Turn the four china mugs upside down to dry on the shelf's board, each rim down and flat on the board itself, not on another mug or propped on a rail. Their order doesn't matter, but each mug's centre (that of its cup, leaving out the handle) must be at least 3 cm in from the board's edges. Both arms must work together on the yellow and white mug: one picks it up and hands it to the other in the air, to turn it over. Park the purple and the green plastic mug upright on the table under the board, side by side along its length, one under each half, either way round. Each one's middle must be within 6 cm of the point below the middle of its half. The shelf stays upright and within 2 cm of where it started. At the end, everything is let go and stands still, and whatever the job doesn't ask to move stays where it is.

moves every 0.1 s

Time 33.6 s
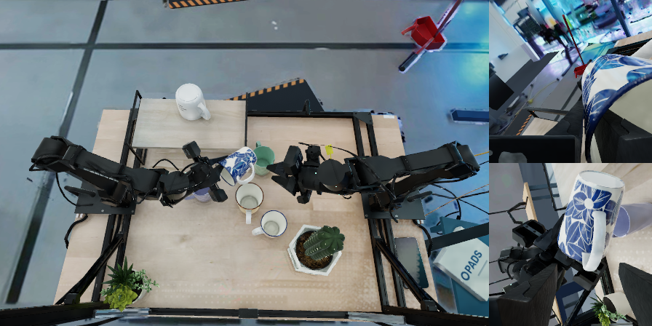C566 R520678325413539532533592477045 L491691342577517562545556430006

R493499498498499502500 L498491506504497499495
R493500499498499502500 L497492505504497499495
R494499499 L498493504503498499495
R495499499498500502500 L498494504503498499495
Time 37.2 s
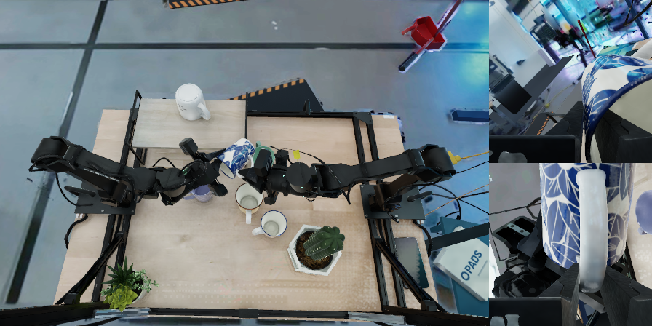C566 R499685327409527532520595476014 L490686345574510567549561437006

R500499500500500500488
R500501500500500500488
L500500500500500500529
L500500500500500500529
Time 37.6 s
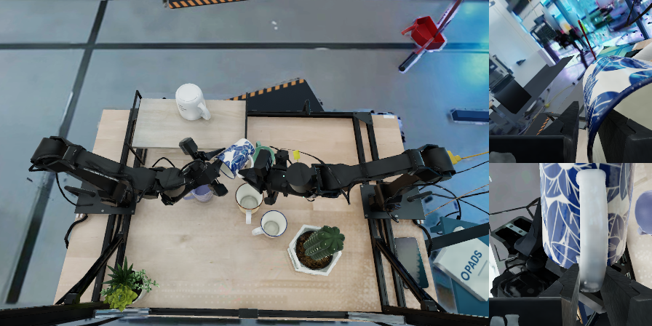C566 R499686327409527532520595476014 L490686345574510567549560437020

L500500500500500500522
L500501500501500500505
hold
hold
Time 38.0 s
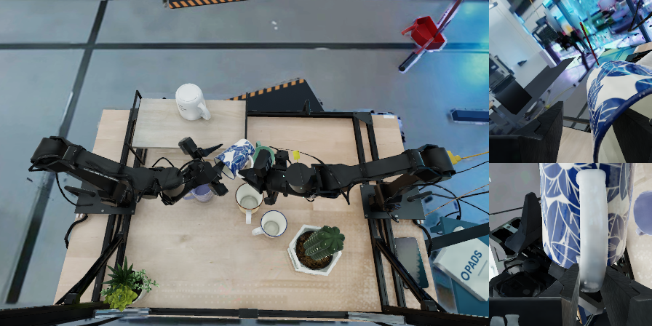C566 R499686327409528532520595476014 L490685345574509567550560437034

hold
L495501495
L490501490
R502500505502499499490 L485500485
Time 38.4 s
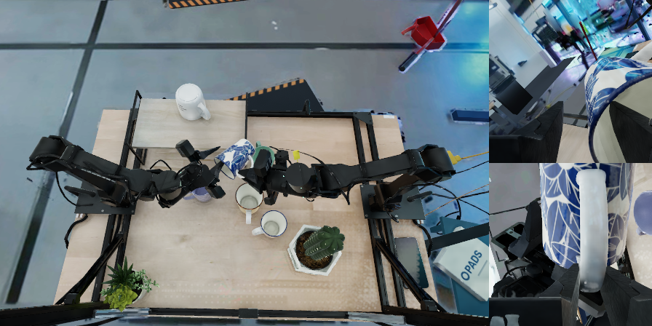C566 R500686327409528532520595476014 L487685342573509567550561438034

R504501511503499498490 L483499484
R500501512506498498490 L481499481499500501500
R496501510507498497490 L479499480
R492502508509498496490 L482503484496502501500
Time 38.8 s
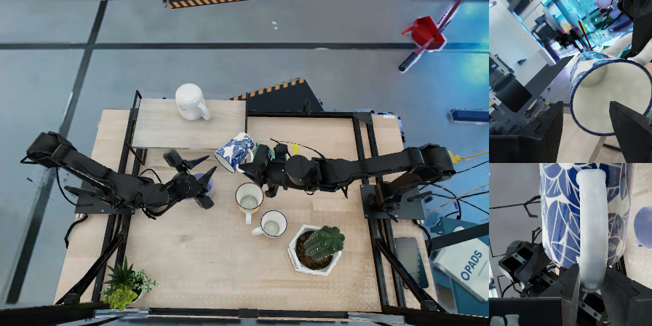C566 R499686331409528531524596484014 L480685335573510567549560437034

R490501508510497496490 L486506489493504501500
R487502509511497495490 L491511495490504501500
R485501510512497495490 L493513497489504502500
R484502510513497494490 L491515498488504502505
